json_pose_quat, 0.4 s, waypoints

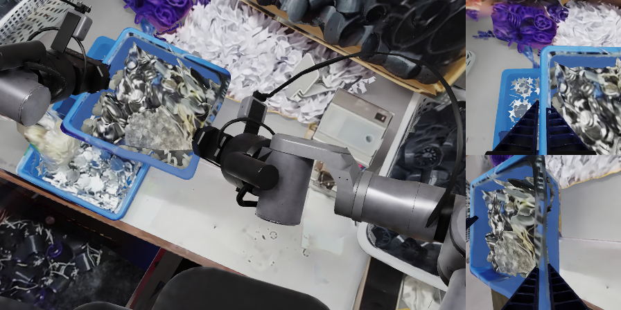R 387 121 195, 33 55 -76, -6 -80 -60, 14. L 496 349 194, 62 -19 -76, -19 -98 8, 12. Camera 128 -9 1140, 26 7 -96, 26 -96 0
{"right": {"position": [0.387, 0.121, 0.195], "rotation": [0.310, -0.935, 0.081, -0.151], "gripper": 0.014}, "left": {"position": [0.496, 0.349, 0.194], "rotation": [0.072, 0.935, -0.077, 0.339], "gripper": 0.012}}

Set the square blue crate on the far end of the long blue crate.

{"right": {"position": [0.412, 0.191, 0.167], "rotation": [0.305, -0.933, 0.104, -0.162], "gripper": 0.000}, "left": {"position": [0.528, 0.411, 0.164], "rotation": [0.087, 0.933, -0.098, 0.334], "gripper": 0.000}}
